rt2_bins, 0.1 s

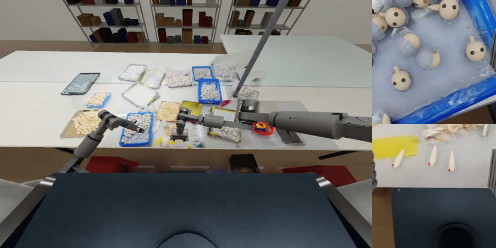R 389 49 79, 17 8 -98, -2 -100 -8, 64. L 459 359 115, 30 -7 -95, -37 -93 -4, 70. Base. Head 0 57. Camera 62 2 814, 54 -1 -84, 0 -100 1

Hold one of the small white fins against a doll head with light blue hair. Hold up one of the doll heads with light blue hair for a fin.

0 129 130 127 127 130 122 75 127 127 125 130 131 115 50 128 128 128 128 128
